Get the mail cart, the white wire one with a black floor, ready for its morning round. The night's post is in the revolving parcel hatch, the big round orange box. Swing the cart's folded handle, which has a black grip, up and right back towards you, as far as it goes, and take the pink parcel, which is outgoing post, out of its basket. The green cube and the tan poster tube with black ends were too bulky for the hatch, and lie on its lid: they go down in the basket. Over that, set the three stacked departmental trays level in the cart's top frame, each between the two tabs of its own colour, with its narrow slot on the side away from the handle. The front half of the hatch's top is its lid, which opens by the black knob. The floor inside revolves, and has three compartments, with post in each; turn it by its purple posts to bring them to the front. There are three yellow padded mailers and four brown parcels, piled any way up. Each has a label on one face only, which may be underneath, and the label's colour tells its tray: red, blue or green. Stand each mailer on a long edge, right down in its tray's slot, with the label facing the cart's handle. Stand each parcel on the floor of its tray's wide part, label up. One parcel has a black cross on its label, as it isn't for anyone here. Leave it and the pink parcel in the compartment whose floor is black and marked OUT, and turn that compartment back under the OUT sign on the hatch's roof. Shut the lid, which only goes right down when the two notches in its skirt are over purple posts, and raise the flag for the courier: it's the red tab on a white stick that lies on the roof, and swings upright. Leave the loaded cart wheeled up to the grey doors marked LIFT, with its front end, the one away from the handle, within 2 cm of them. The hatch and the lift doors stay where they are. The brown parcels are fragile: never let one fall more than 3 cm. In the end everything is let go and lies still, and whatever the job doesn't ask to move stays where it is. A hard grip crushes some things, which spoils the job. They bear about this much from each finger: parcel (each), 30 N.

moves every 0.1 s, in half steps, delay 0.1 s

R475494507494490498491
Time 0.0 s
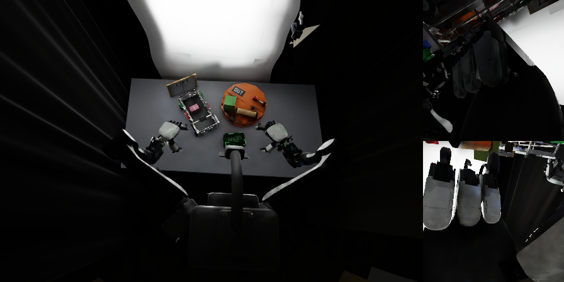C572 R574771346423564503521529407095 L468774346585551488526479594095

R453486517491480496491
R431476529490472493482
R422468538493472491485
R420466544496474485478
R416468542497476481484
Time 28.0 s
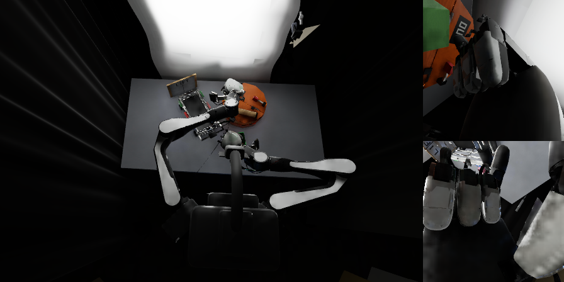C572 R536753328500600500573500432049 L532752391533594493519500598085

L503506519
L506514535
L505534533500502500500
L505550519
L502564505
L503562499
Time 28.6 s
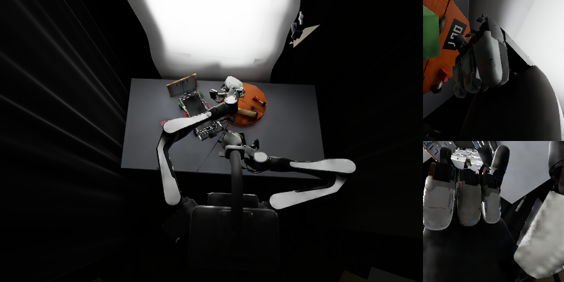C572 R536753328500600500573500432049 L533758398534594494519499598085

L502548501
L500538500
L500520500
L500508500
L500502500500500500460
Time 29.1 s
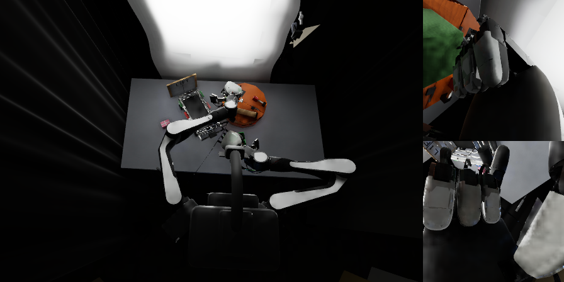C572 R536753328500600500573500432049 L533767398534594494519500598085

L500500500500500500460
L500500500500500500468
L500500500500500500484
L500500500500500500493
L500500500500500500493
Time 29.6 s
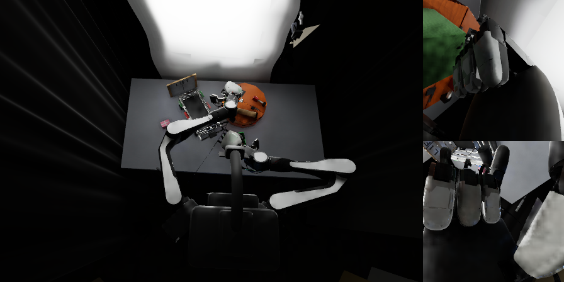C572 R536753328500600500573500432049 L533767398534594494519500598053

L500500500500500500493
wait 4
L500486500
L498470499
L469462502500494500490
L440458507501486498490
L392470512500476500490
L361480514500470500490
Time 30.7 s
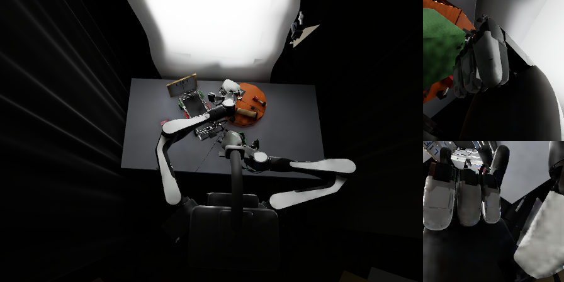C572 R536753328500600500573500432049 L528761397534594495516500599053

L346482514500466500490
L343480515500466500490
L357480512500468500490
L367482510500470500490
L392490508501476498490
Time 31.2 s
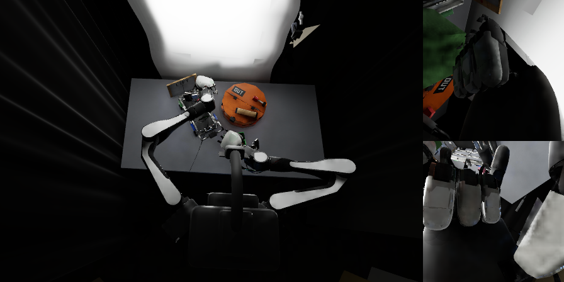C572 R536753328500600500573500432049 L494757400534594503490500599053

L413496506501482498490
L446516503500490500490
L474534500
L492528499
L498512499
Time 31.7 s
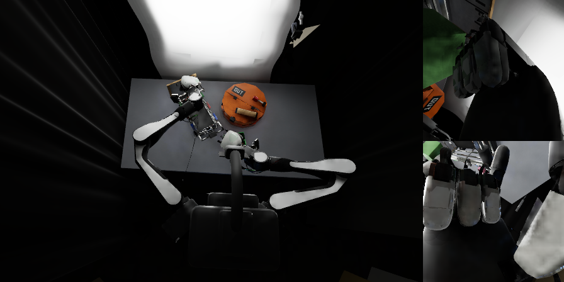C572 R536753328500600500573500432049 L480760401534594507479500598053

hold
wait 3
L502518501503498499490
L504540500504496500490
L501556498
L502562496503500503490
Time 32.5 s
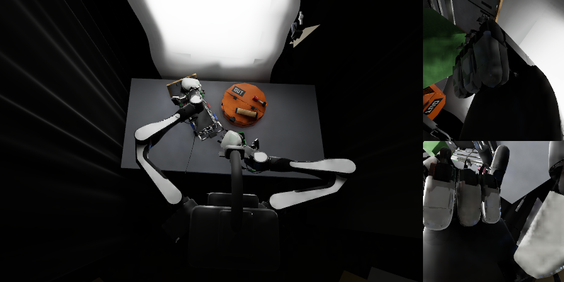C572 R536753328500600500573500432049 L481765402535593510477498597053

L500560500
L498560499
L498552499
L500544500
L500526500
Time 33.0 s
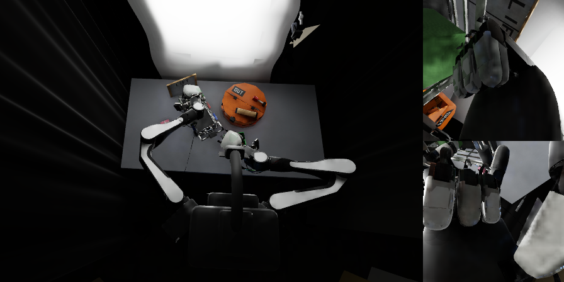C572 R536753328500600500573500432049 L481778401535593512477496597053

L499510497
L498502499499500502535
L497502501500498500535
L498502499500498500525
L499502497500500500515
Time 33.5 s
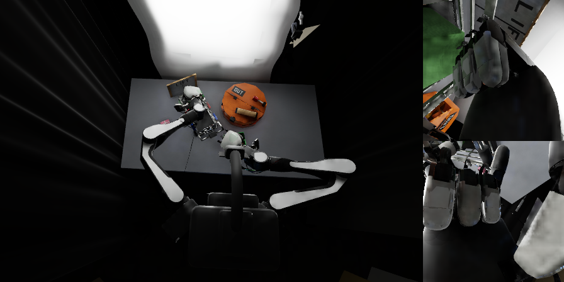C572 R536753328500600500573500432049 L481781401534593511477497597070

L499502497500500500509
L498500499500500500507
L497500501500500500505
hold
hold
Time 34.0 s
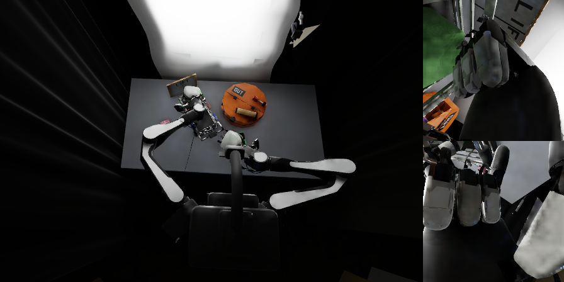C572 R536753328500600500573500432049 L481781401534593511477496597079

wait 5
R514500523500514500500 L501482498
R529502545497528501500 L501464498
R554502582497550503495 L502450501
R569502608497564507495 L502444501
R578502623499572508490 L499440497
R579502625499574508492 L499438497
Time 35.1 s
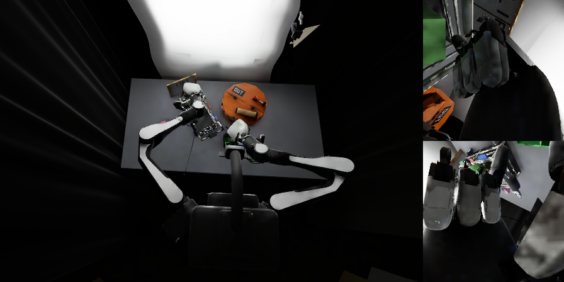C572 R546754342495600497545500411048 L481771401533594511478496598079

R574502621501574509493 L498460499
R568502619502572512500 L498486499
R558504603502566510500
R550506591501560509500 L501502498
R525522563500538504500 L501502498
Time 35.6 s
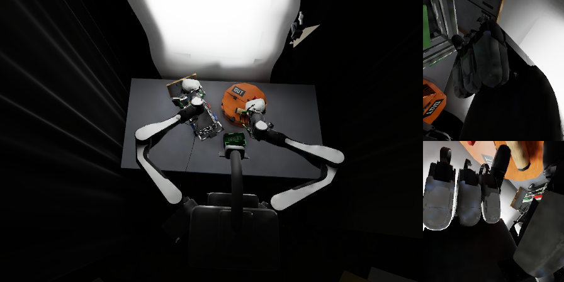C572 R563755369485599503486501401042 L481764401535593512478496597079

R508534543499520502500
R495528517498506499500
R493514506
R495502502
hold
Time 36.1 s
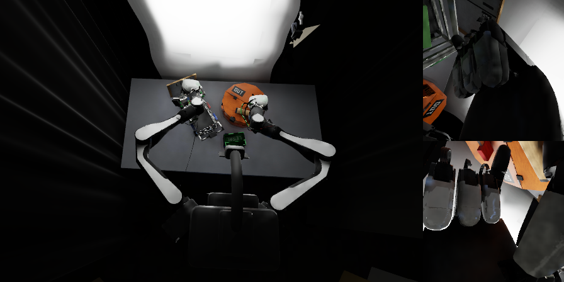C572 R566759375484599505472500404042 L481764401534593512477496597079

hold
R493506517
R487510531
R483520540
R480528541
R484540526
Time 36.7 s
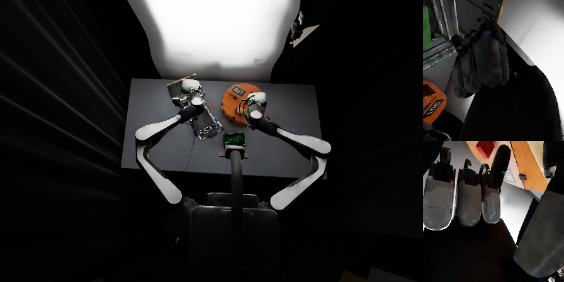C572 R564762381484599505472500404041 L481764401534593512477496597079

R491548511
R496544500
R499536497
R500520500
R500508500
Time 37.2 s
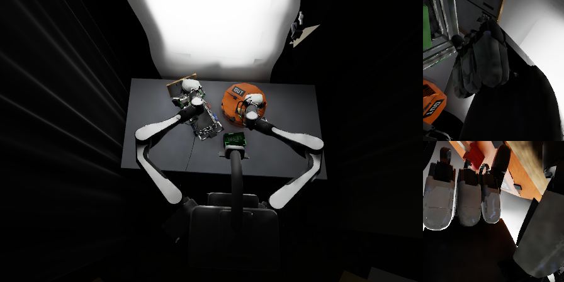C572 R562771383484599505472500404041 L481764401534593512477496597079

R500500500500498500470
R500500500502498501470
R500500500502500501481
R502500501500500500486
R500500500500500500486
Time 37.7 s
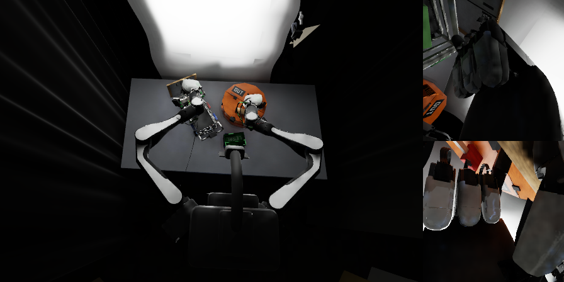C572 R562771384483598505473500404028 L481764401534593512477496597079

R500500500500500500486
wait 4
R496478500 L479496493494504499500
R492458499 L458490486488508497500
R442452492499504497490 L423484477482512492500
R400458489498510490490 L397478471476514490500
R355468483497508488490 L383490469475512487500
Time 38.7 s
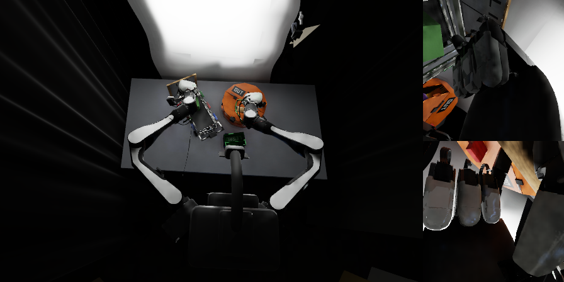C572 R560765383488599504468500405028 L473764397535594497488508599079

R322474478495504491490 L385504468476510485500
R320476477494504489490 L404512474480510487500
R324474479495506487490 L424514478481506488500
R330474479495508487490 L461508490491502492500
R334476476495508487490 L490502498499498493500
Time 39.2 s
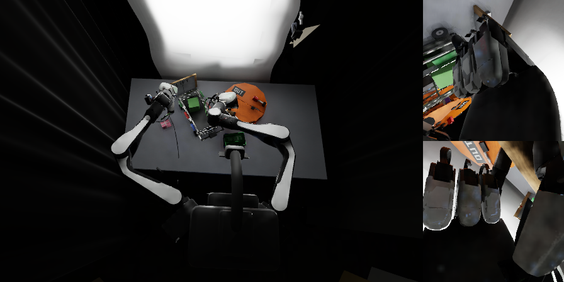C572 R526759378499600499460499408028 L449765390538589476499526596079

R357484478498506490490
R381490479499504493490
R422512484
R458530491499502497490
R485524495
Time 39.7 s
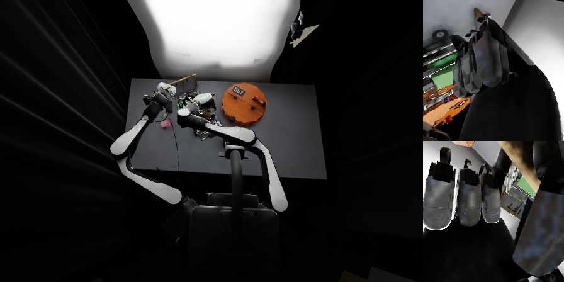C572 R500758375505600497457499410028 L448765390540588476500527596079

R497514497
hold
R500496504
R498496504
R497496501
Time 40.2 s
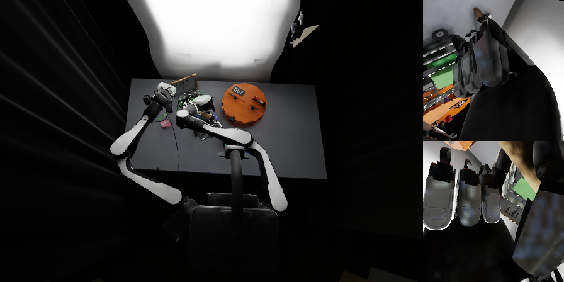C572 R500761374507600496456499410028 L449765390540588476500526596079

hold
hold
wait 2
R500518500
R498538499
R499552497500500500490
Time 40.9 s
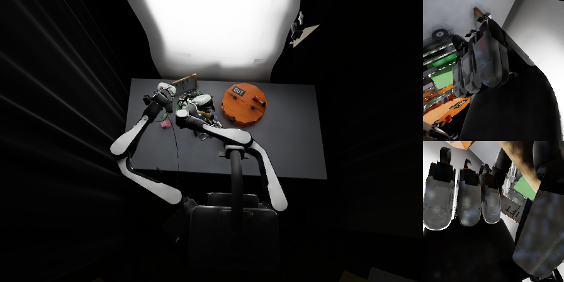C572 R499762375506600497455500410028 L449765390540588476500526596079

R501560494
R502558496
R503558499
R503550499
R502544496
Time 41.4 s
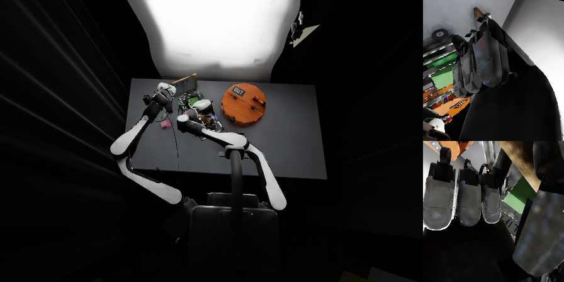C572 R499774375506600497456500410028 L449765390540588476500526596079

R503528497
R503512497
R500502500502500501528
R502502501502500501528
R503502499500500500520
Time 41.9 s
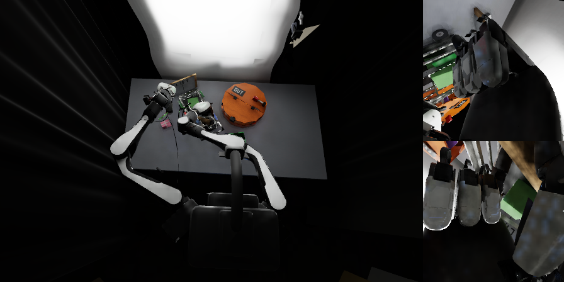C572 R499778374506600498456500410033 L449765390540588476500526596079

R503504497498502499513
R504504500498502499509
R503502499500500500507
R501502498500500500506
R498502499500500500505
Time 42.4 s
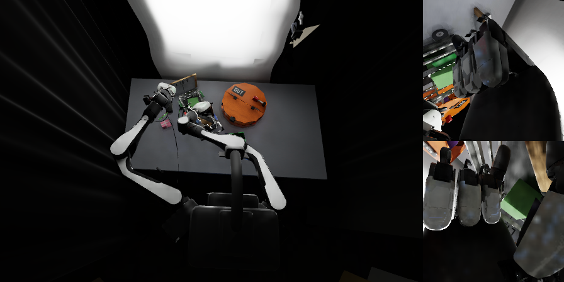C572 R499778374506600498456500410045 L449765390540588476500526596079

R500500500500500500505
R500500500500500500505
R500500500500500500505
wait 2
R500484500
R500466500
R497456501
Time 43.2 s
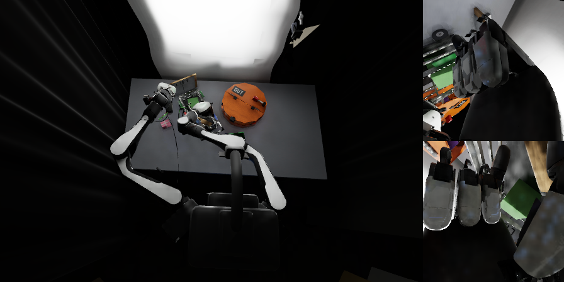C572 R499778374506600497456500410046 L449765390540588476500526596079

R500450504
R503454503501498503500
R503458503
R503472503498486504500
R503482503499474506500
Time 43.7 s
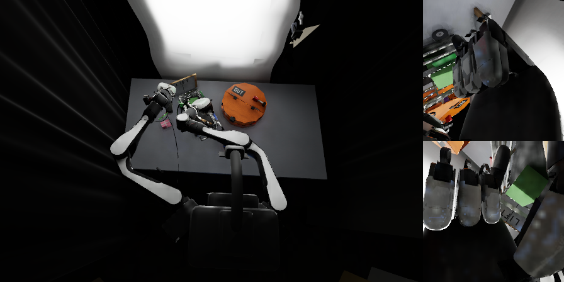C572 R498768374505600498458500409046 L449765390540588476500526596079

R508486501502460510500
R513484501503452512500
R526478500504448517500
R535474500505446519500
R551468498507440520496
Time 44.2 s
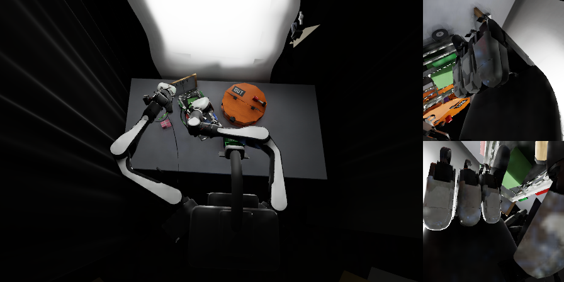C572 R498764373495600499494499400046 L449765390540588476500526596079

R561466494508438521500
R578474486509436519489
R593480481510436517490
R616494469507438509486
R631502463507438505490
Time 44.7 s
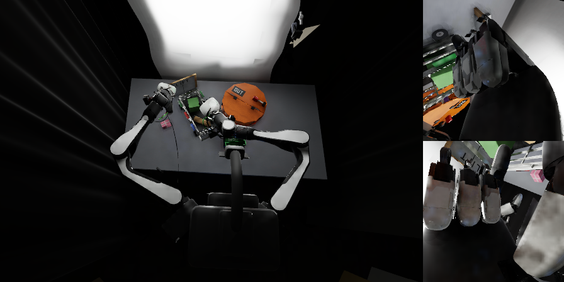C572 R509758369479598499550510414038 L449765390540588476500526596079

R639506460504440500494
R642510459502438494500
R638512457499436491500
R632508457496438494500
R624516466493432491500
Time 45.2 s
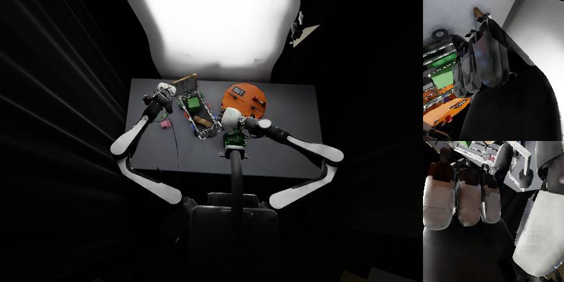C572 R534759358483598490588511453031 L449765390540588476500526596079

R613524470490428489500
R592536479483430488500
R574544480477432488500
R529548489482454492500
R492546494488472497500
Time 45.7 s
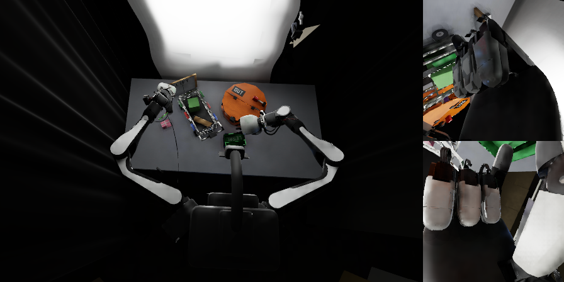C572 R557767352502597475600500506031 L449765390540588476500526596079

R480530496493486501500
R486514496496494500500
R496504500
hold
hold
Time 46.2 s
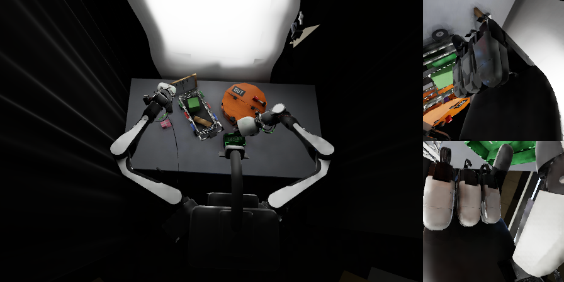C572 R554771351505596471599500515031 L449765390540588476500526596079

R478498499
R456496496
R435494494
R420494489
R435514489
R455532494
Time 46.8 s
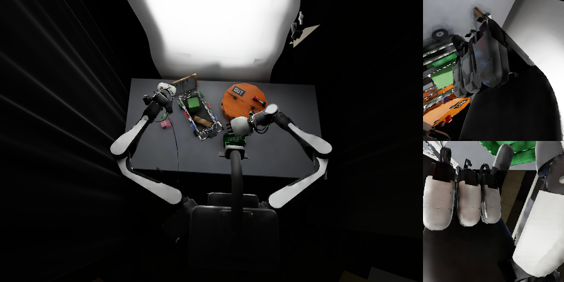C572 R544771351505595471599499513031 L449765390540588476500526596079

R478542495
R492544494
R497528497
R498512499
R498502499500500500540
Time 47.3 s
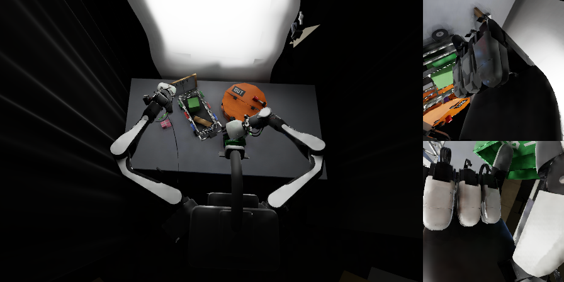C572 R540778349505596471599499515031 L449765390540588476500526596079

R498500499500500500540
R498500499499500502537
R500500500500500500526
R500502500500500500517
R500502500500500500512
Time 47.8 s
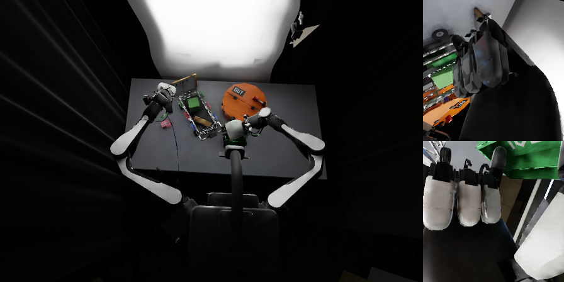C572 R540778350504595471599500515062 L449765390540588476500526596079

R501500498500500500512
R500500500500500500512
R500500500500500500512
R502500501500500500512
R501500498500500500512
R500500500500500500512
R500482500500500500512
R501464498500502500512
R488442482506514502512
R479424469512526507512
R472418449515532511512
